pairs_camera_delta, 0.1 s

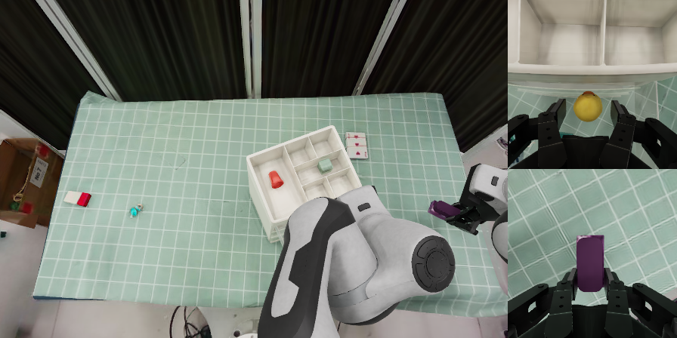R 505 112 796, -10 32 94, 50 -80 33, 29. L 179 119 716, -14 1 99, 93 -35 13, 53. Camera 875, -2 -39 -92

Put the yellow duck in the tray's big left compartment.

R: position x=+0 y=+0 z=+0 rotation rx=+0.0 ry=-0.1 rz=+0.0 grip=-29 | L: position x=-1 y=+0 z=+0 rotation rx=+0.0 ry=+0.2 rz=-0.1 grip=-41
